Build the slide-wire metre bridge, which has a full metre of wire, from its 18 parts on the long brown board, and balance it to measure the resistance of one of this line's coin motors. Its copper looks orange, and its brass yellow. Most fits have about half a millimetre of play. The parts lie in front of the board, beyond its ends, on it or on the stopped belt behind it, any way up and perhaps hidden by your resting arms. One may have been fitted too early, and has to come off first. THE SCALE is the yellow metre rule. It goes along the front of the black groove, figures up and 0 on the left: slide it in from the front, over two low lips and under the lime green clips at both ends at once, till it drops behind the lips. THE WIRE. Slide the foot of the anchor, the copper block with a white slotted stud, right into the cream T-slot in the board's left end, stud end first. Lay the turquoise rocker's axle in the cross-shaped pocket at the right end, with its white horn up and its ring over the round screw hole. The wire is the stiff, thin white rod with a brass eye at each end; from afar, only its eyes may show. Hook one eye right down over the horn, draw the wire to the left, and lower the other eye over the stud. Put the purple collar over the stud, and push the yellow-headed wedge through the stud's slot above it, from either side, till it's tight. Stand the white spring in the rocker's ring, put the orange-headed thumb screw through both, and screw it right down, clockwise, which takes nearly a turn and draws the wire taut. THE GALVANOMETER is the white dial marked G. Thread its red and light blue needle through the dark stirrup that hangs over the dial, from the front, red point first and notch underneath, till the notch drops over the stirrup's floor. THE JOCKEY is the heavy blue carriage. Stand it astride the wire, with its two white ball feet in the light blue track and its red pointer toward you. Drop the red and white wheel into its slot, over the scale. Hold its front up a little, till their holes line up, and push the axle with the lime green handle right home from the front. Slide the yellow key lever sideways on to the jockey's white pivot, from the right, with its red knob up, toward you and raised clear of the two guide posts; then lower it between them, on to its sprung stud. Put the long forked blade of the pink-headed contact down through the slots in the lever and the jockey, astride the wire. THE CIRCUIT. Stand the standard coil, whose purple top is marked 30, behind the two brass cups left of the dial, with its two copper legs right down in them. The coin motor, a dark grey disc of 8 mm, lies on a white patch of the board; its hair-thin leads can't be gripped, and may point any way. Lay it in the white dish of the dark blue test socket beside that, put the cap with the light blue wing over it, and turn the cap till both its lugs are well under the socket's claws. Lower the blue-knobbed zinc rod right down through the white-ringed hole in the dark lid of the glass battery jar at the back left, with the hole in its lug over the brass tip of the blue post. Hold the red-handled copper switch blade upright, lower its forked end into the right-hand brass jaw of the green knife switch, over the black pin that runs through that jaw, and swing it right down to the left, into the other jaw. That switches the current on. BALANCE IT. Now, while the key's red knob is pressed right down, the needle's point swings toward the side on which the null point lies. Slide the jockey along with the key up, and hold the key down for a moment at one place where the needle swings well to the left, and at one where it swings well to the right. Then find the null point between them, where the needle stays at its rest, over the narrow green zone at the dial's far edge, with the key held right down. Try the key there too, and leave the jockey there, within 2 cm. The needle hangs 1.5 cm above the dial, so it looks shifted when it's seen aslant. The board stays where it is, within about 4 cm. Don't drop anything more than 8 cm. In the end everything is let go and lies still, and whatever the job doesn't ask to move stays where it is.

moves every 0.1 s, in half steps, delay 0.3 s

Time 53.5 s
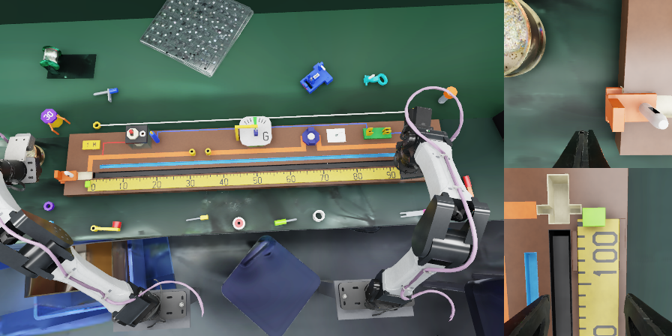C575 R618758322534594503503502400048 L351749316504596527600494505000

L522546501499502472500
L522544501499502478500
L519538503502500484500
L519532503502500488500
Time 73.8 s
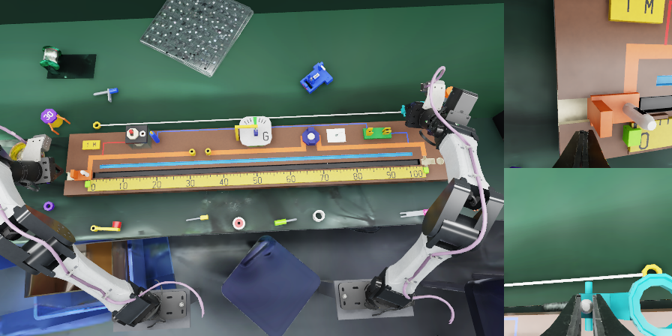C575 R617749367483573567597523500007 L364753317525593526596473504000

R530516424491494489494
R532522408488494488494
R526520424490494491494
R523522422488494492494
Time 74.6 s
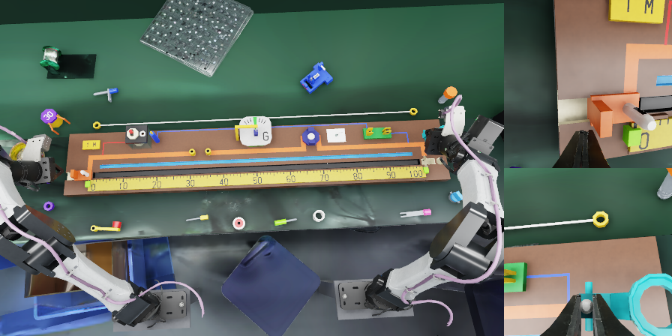C575 R630748346492576564599510500007 L364753317525593526596473504000

R495538448489492500494
R491542454490492502494
R494536461493494503494
R495530467494494502494
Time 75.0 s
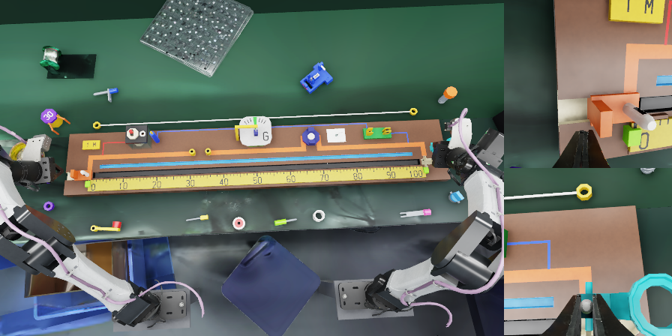C575 R635750337495578562600506500007 L364753317525593526596473504000

R493524473494494502494
R488526477495494504494
R487530480495496504494
R485536480496496506494
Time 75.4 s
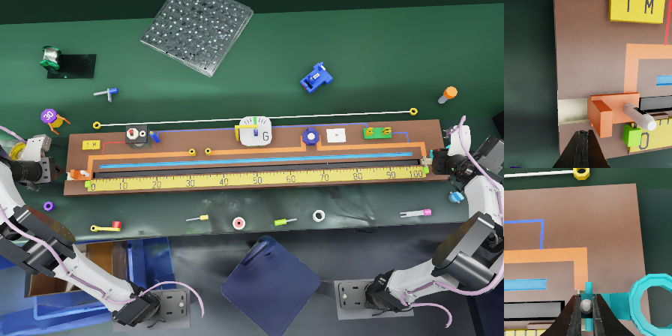C575 R636753333495580560600505502007 L364753317525593526596473504000

R488536481494498507494
R488532481494498507494
R488530481494498507494
R485532480492498508494
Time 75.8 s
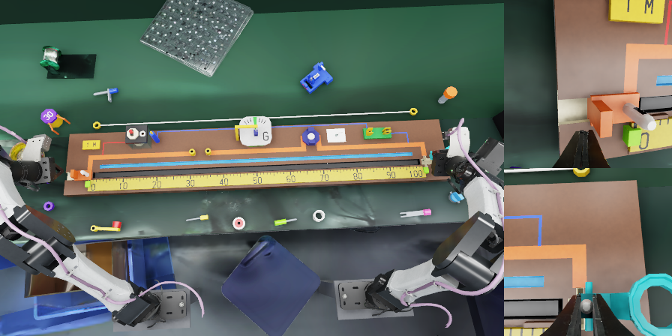C575 R636754333495580560600504502007 L364753317525593526596473504000

R485532480492498508494
R485532480492498508494
R486528482492498508494
R491520489493498505494
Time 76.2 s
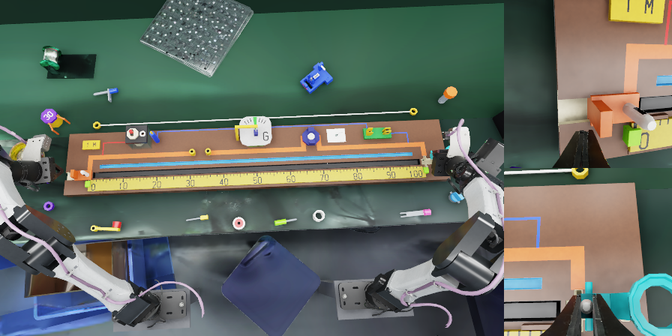C575 R636755333496579561600504502007 L364753317525593526596473504000

R495514493
R495514493
R496510495
R498504496
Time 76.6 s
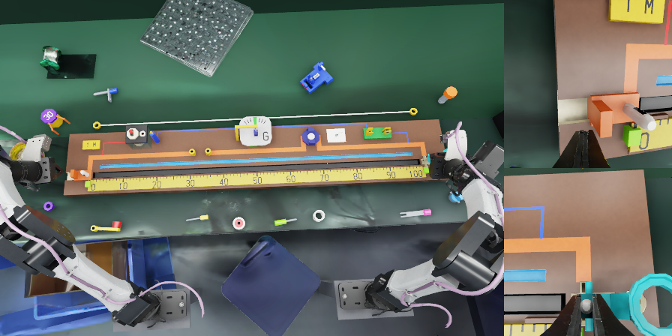C575 R635757331494580560600505503007 L364753317525593526596473504000

hold
hold
hold
hold
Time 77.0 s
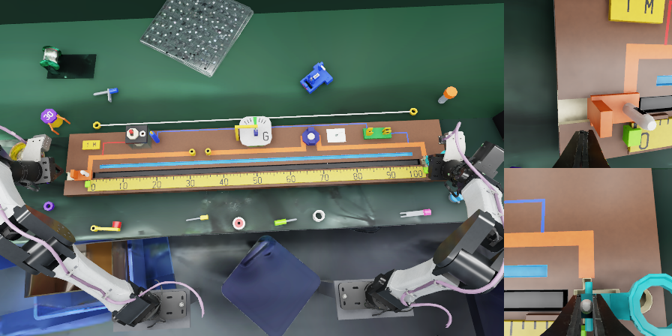C575 R634758330492581558600507503007 L364753317525593526596473504000

hold
R501504502
R499508503503500501494
R497512503
R494514502
R496512506
R497508508
R498506510
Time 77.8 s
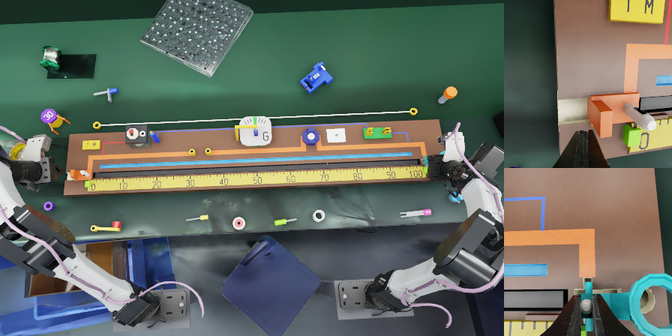C575 R634759330492581558600507503007 L364753317525593526596473504000

R498502512
R501502506511500500494
R503504503520502500494
R502506499527502502494
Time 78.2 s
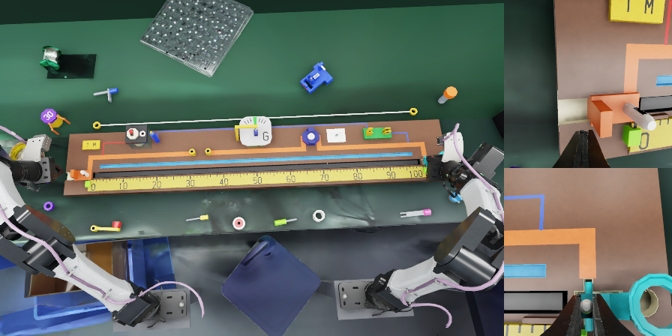C575 R634760331492581558600508504007 L364753317525593526596473504000

R502502499531502502494
R500500500522500499494
R500498500514500498494
R500494500506502499494
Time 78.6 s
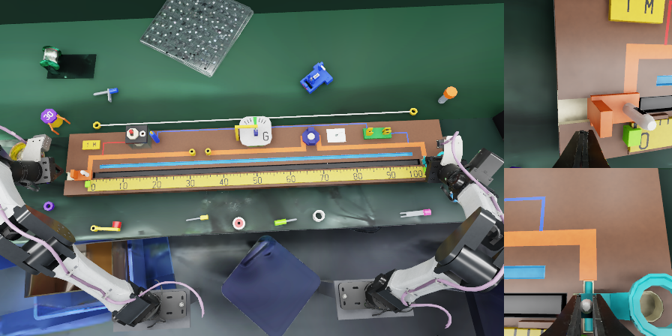C575 R634762331490575565600508505007 L364753317525593526596473504000

R500494500
R501494502
R501494502
R501494502
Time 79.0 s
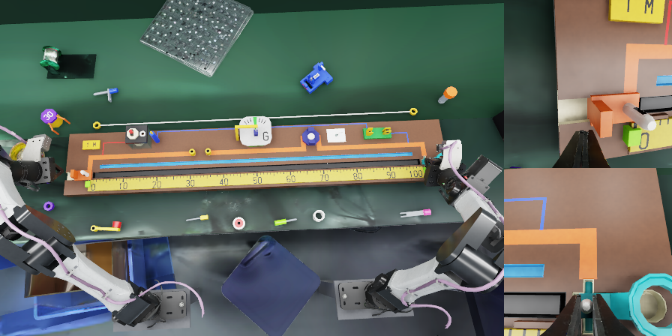C575 R634763330490571569600508506007 L364753317525593526596473504000

R501494502
R501494502
R501494502
R501492502
R501492502
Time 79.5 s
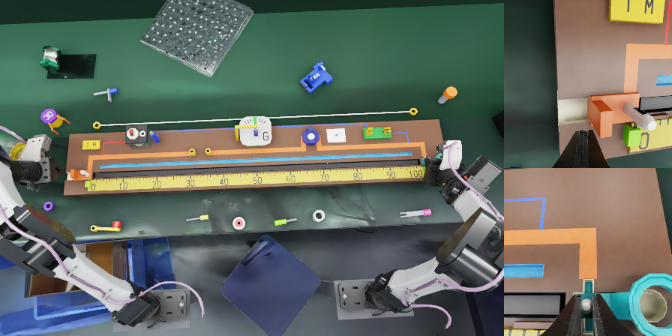C575 R634763330491571570600508505007 L364753317525593526596473504000

R501492502
R501494502
R501494502
R501494502
R500496500
hold
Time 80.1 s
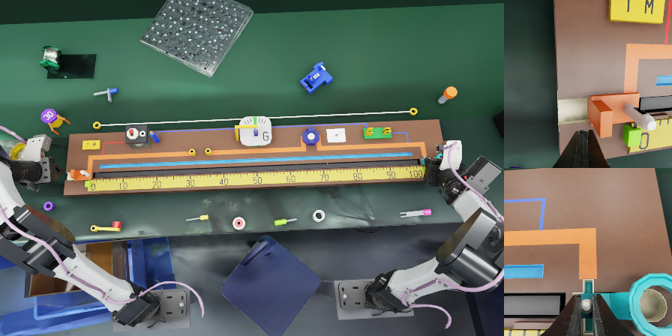C575 R634763330491571570600509504007 L364753317525593526596473504000

hold
R500504500
R502508499
R501514502
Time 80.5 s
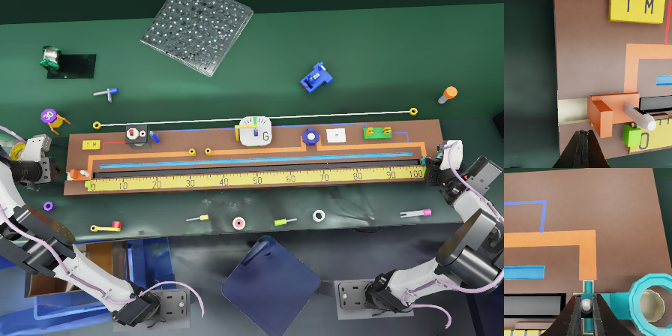C575 R634762330491571570600508505007 L364753317525593526596473504000

R503518501
R503516501
R503516501
R503516501
R501516502
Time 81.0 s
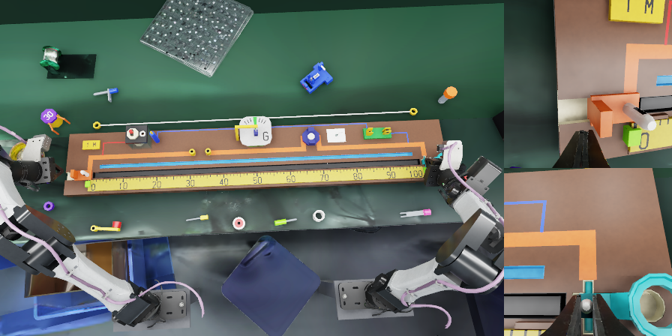C575 R634763330491570571600508505007 L364753317525593526596473504000

R503516501
R503516501
R501516502
R501512502
R500508500
R500506500
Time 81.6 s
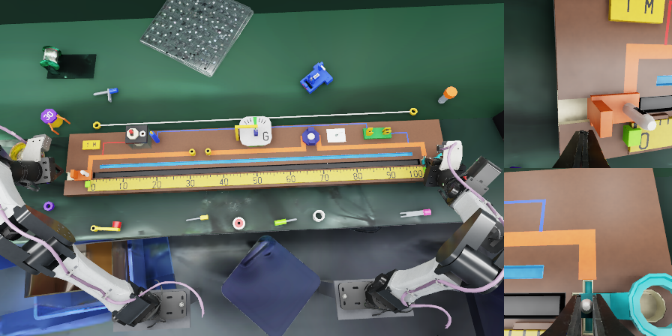C575 R634763330491570571600508505007 L364753317525593526596473504000

R500504500
R500506500
R500506500
R502504499
R502504499
R504504498
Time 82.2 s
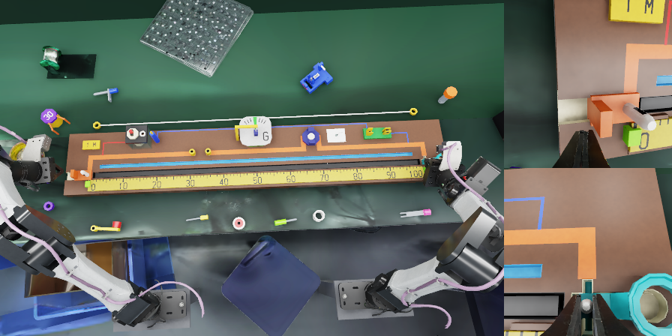C575 R634764330491570571600508505007 L364753317525593526596473504000

R504504498
R504506498
R504504498
R501502502499500498514
R501498502500500500513
R501496502500500500510
R500492496
R496484486
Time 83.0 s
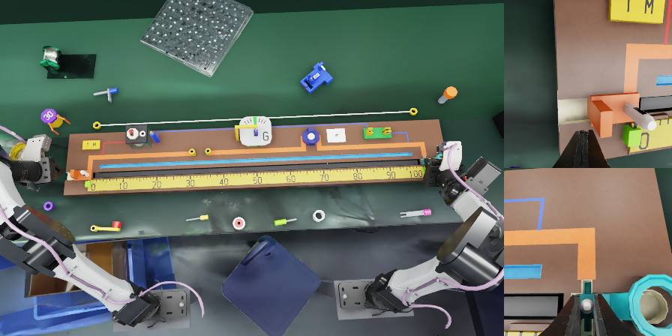C575 R634764331491570571600508505013 L364753317525593526596473504000

R495478478
R495458467
R498438455
R497440462
R491456473
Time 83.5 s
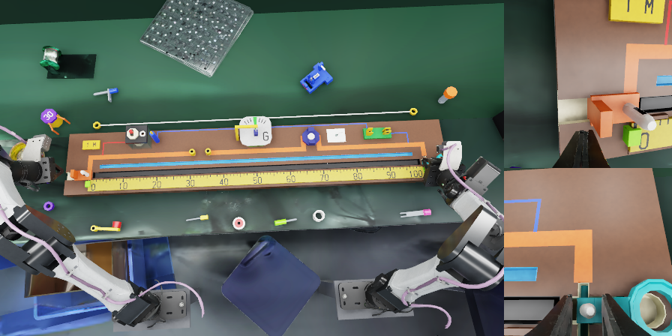C575 R635764331491569572600508505019 L364753317525593526596473504000

R482480484498496505500
R483488486496496506500
R484486487498496505500
R484486487497496503500
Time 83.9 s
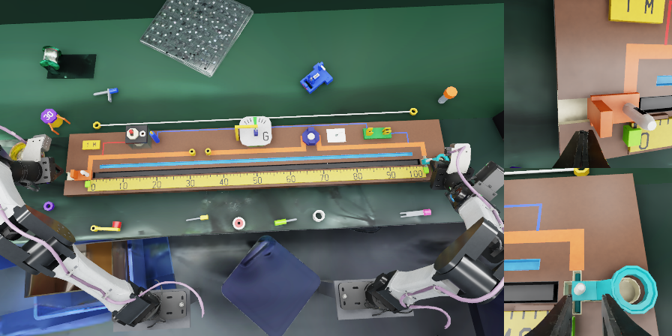C575 R637758327493569572600506503019 L364753317525593526596473504000

R487484490
R492484492
R496492495
hold
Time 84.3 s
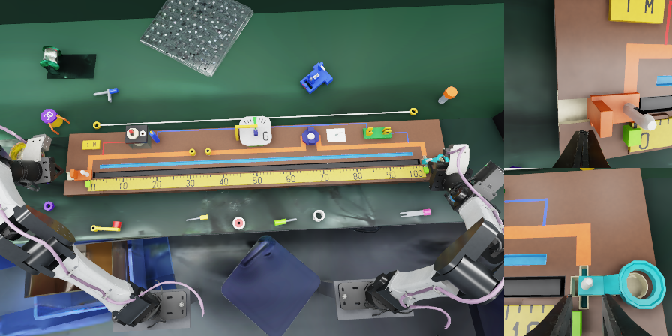C575 R635758326491570571600508505019 L364753317525593526596473504000

hold
hold
hold
hold
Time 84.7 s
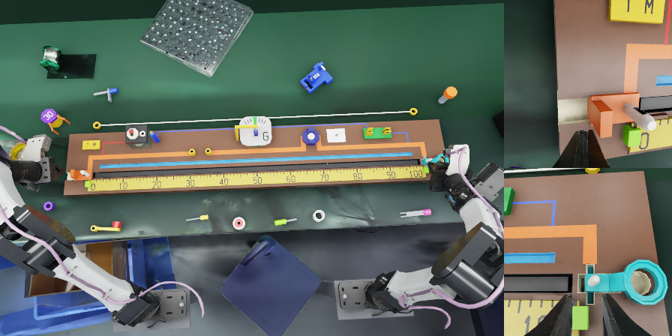C575 R634756325490570571599508506019 L364753317525593526596473504000

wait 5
R497466503497504503494 L507470501497494499514
R493434505494508507494 L514442503495486498513
R492412517489520516500 L514434513489472500511
R495404524485530520500 L517438523486462502500
R486434528478538529500 L522454532483454501500
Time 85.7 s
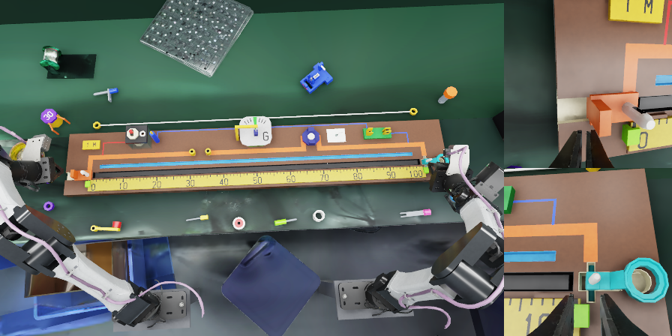C575 R634755325490571570599510505015 L364752317525593526596473506008

R482466525469542535500 L521468534481448502500
R484488522466546537500 L519484533481444502500
R486500528465548535500 L515496535480442500500
R487514530465550535500 L515504535483440501500
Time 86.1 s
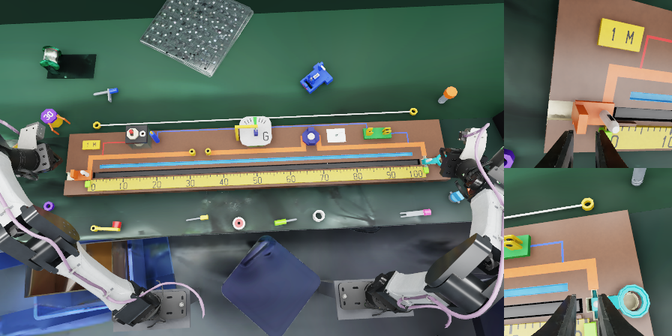C575 R635739331493571570598516494013 L367742322520594526594474521013

R487520530464552533500 L514504538484438503500
R488518533467554529500 L516504537486438504500
R490516537468554527500 L513500540490438507500
R490518537469556524500 L513502540492438506500
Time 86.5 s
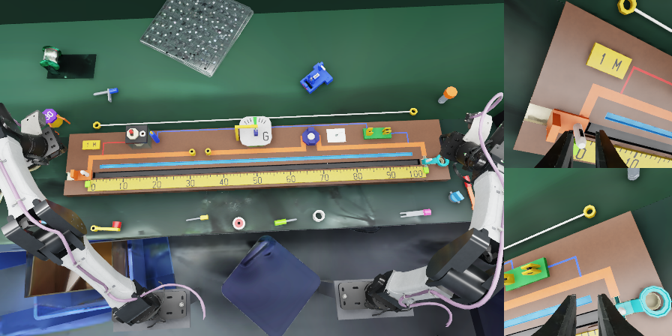C575 R632735337494577563592529473013 L371740329514596523586477546013

R492520536470556522500 L511504541494438507500
R492524536471558519500 L509506542496438506500
R490524537471558519500 L511508541496438506500
R491526539472560516500 L506508545501440506500
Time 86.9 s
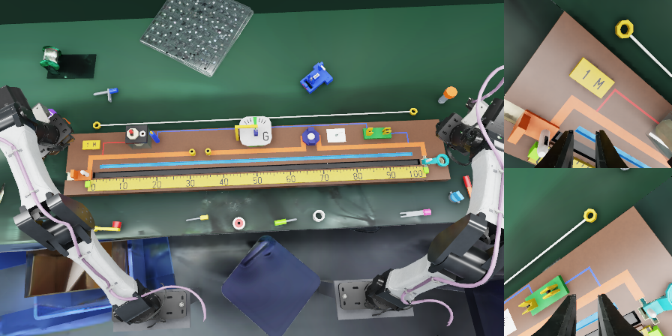C575 R631734344496582556581536453013 L374740335507597522573480565013

R491530539473560514500 L505508546503442507500
R490536537474560511500 L506510543506442508500
R489540535473560509500 L507512541508444508500
R492548536475562508500 L508520540510442509500
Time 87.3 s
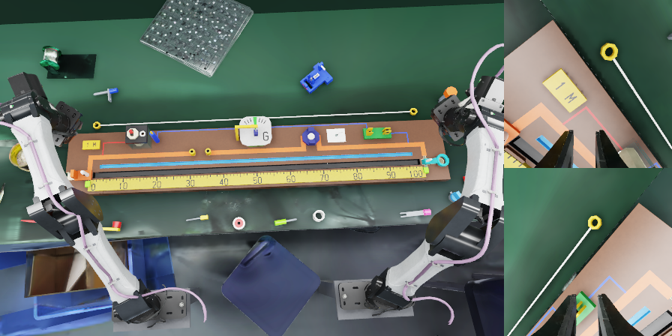C575 R628733354501587549560538430013 L378740345499597524551480583013

R492554536476562506500 L506526545512442508500
R493574534477560503500 L506540545509444507500
R494588531478556501500 L503542547511448506500
R495584519482546499500 L497542538509458507500
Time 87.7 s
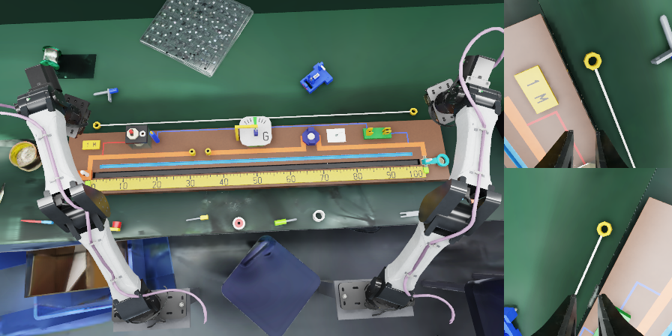C575 R626736364507591542538536415013 L382742351492596525530478593013

R498588512483538496500 L494548531508464508500
R501584508487530495500 L491550525506470508500
R503578512491524493500 L492556521503474507500
R501572513492520492500 L493556518501478506500
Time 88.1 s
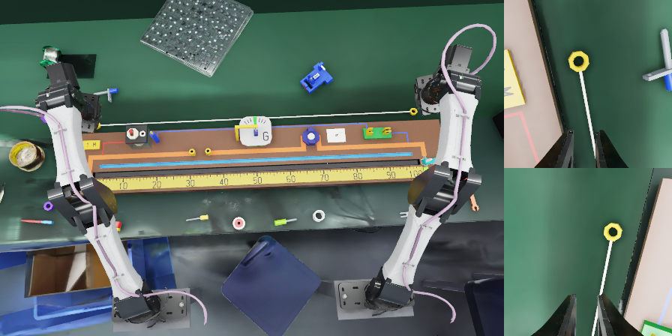C575 R624746371512593534516532407013 L385749356486595526510475596013

R501556513494516492500 L493544514501484506500
R501548508496510491500 L492538508501488506500
R502542506496508491500 L492532506501492508500
R503544501496506491500 L493530503501492508500
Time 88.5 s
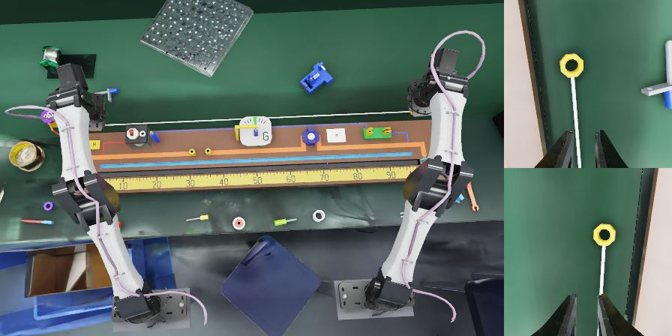C575 R624755372515594529506529404013 L386755359483595526500473596013

R501546497494506492500 L493522505501494508500
R500548496492504492500 L492512508504496509500
R501540497494504492500 L492510508504496509500
R499540498494504492500 L493514503501496508500
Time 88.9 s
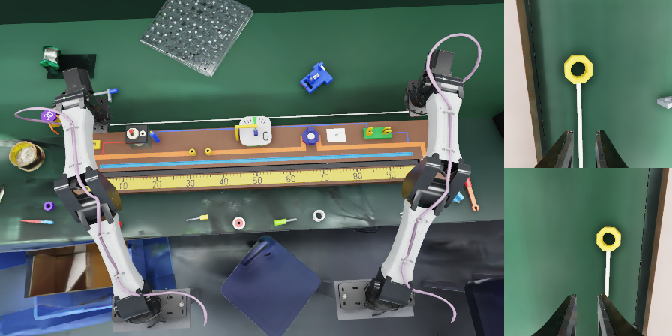C575 R624759373516594530504530405013 L386761359483595525496474597013

R499544492492504492500 L492508506503496507500
R499536492492502492500 L492500506504496509500
R499530492492502492500 L493502503501496508500
R498522494494502492500 L494498501501496508500
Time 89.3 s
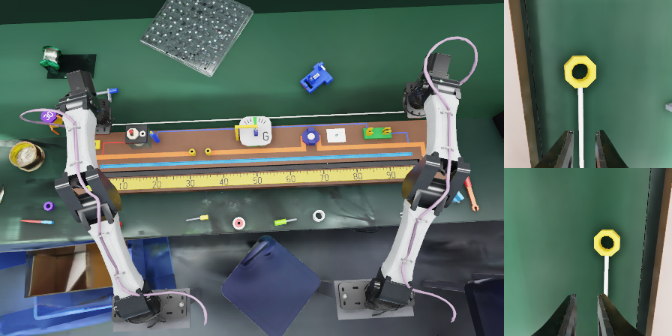C575 R624761374516594530503530405013 L386764360482595525496474596013

R499520494492502492500 L493492503501498508500
R499520492492502492500 L492492501501498508500
R499520492492502492500 L494492501501498508500
R497520493493502494500 L494494501501498506500
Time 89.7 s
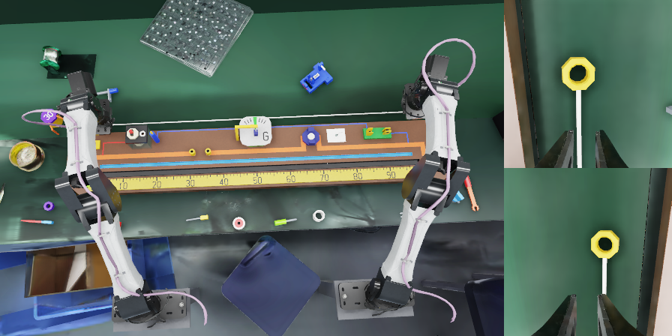C575 R624763374516594530503530405013 L386765360482595526495473596013

R499520492494502496500 L496492500
R501520493493502499500 L496486502
R503518492 L496488502
R502512495 L499488503
